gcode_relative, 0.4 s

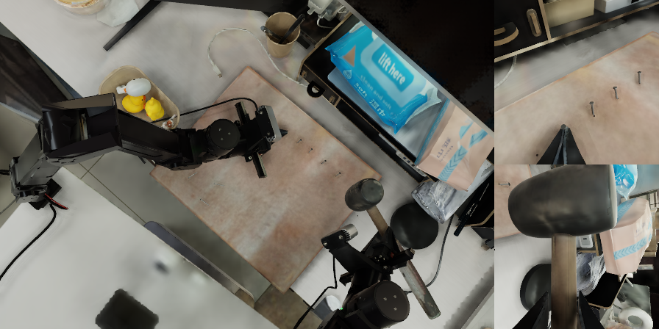R 363 -303 151, 84 15 -52, 54 -21 81, 20. L 422 -23 27, 77 -50 -40, -55 -84 0, 1. Camera 180 -122 1022, 14 11 -98, 64 -77 0

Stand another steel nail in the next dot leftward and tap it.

T1 G91 G1 X0.0 Y0.0 Z0.0 A0.0 B0.0 C0.0 S0.0
T2 G91 G1 X0.1 Y0.4 Z-2.7 A0.0 B0.0 C0.0 S0.0
